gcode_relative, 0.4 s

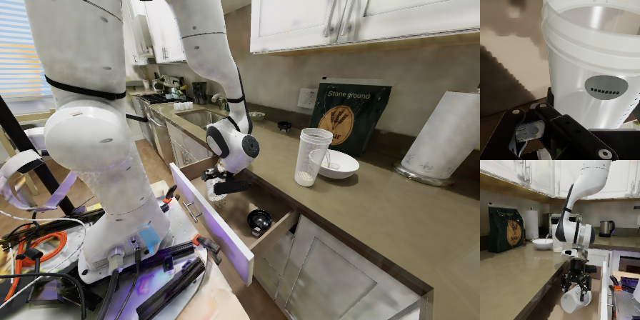R 306 103 411, -6 67 -74, -95 20 25, 75. Camera 35 -418 855, 55 66 -51, 77 -64 0

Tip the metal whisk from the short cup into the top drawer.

G91 G1 X-0.1 Y0.7 Z0.4 A0.0 B0.0 C0.0 S36.0
